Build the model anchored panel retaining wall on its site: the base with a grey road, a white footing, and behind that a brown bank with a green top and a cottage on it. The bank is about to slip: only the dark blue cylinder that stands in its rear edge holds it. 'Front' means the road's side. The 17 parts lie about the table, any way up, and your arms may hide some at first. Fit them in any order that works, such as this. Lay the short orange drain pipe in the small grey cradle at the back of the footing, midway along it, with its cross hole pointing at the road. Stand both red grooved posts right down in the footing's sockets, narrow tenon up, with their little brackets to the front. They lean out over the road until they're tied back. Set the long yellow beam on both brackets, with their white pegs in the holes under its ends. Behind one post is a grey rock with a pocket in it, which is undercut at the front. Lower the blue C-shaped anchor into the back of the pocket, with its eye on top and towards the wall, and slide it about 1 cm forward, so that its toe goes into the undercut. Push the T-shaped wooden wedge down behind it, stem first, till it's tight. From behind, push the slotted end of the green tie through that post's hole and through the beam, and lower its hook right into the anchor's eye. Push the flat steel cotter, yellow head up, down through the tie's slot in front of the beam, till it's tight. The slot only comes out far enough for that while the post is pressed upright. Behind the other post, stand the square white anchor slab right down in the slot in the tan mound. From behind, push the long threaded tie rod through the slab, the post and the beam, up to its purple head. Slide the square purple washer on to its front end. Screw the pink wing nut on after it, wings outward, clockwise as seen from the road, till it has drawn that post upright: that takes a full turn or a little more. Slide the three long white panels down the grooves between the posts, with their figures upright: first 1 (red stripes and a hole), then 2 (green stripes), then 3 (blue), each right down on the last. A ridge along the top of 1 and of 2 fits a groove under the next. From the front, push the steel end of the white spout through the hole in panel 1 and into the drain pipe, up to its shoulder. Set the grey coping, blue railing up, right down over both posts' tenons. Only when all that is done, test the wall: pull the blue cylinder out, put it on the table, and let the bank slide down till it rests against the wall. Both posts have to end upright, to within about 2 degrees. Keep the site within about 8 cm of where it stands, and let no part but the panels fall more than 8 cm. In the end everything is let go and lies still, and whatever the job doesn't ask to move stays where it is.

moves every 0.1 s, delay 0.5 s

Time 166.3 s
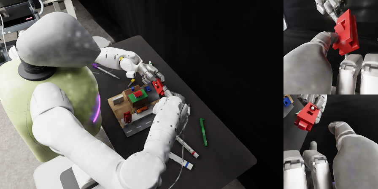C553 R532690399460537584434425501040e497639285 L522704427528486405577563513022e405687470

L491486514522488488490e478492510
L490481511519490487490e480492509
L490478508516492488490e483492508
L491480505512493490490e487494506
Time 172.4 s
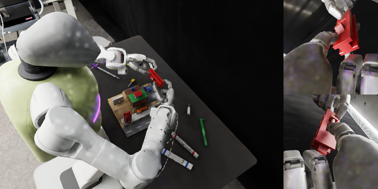C553 R523705425449499586419468451036e497676303 L514695436563532429573508568022e387681479

R500500500500500500478
hold
hold
hold
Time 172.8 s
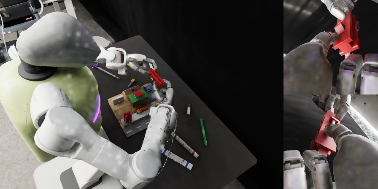C553 R522705425448499586419468451024e497677304 L514695436563532429572508568022e387681479

hold
L500500500500500500514
L500500500500500500508
L500500500500500500507
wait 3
L499501501500500500514
L498502501500500500514
L494500505500500500508
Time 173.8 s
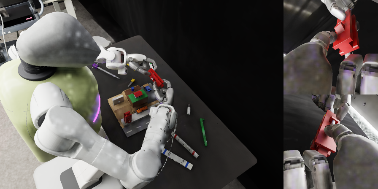C553 R522705425448499586419468451024e497677304 L514695436563532429572508568026e387681479

L492497509
L492497510
L492497509
L493497508
L494497507
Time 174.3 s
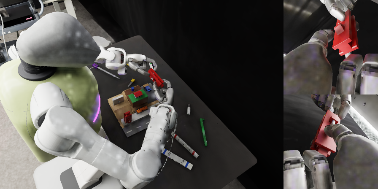C553 R522705425448499586419468451024e497677304 L514695436563531429573508568037e386681479

L494498506
L496499504
L495486506
L492471509
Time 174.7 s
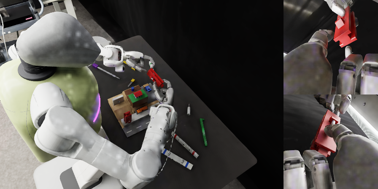C553 R522705425448499586419468451024e497677304 L510694440563531429573508568038e383679480

L495481507
L499496502
hold
hold
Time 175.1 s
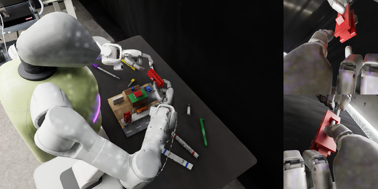C553 R522705425448499586419468451024e497677304 L508692442563531429573508568038e380677481

hold
R504489494499497493490
R509478489498494486490
R512472487499493483490
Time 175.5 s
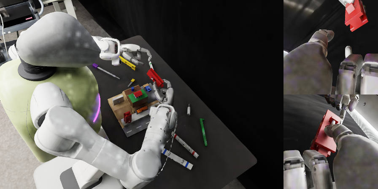C553 R522705425448499586419468451024e497676304 L507685444563531429573508568038e378674483

R510473488499492483490
R510473488498492484490
R510473487498493484490
R510473487499493483490
R510472487499492483490
R506483493499496491490
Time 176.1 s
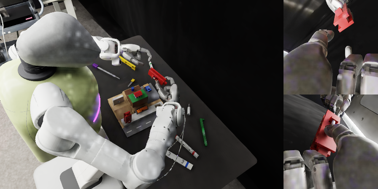C553 R526696421442512581419483444024e499670301 L507686444563531429573508568038e378674483

R502495498
hold
hold
hold
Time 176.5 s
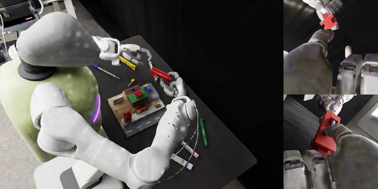C553 R530685416438529573424501435024e501663299 L507686444563531429573508568038e378674483

R500502501500500499490e500500501
R499508503498499495490e502499503
R498516506496499490490e503498506
R498523509495498485490e504497509
R497529511493497481490e505496512
R497531511493496477490e506494513
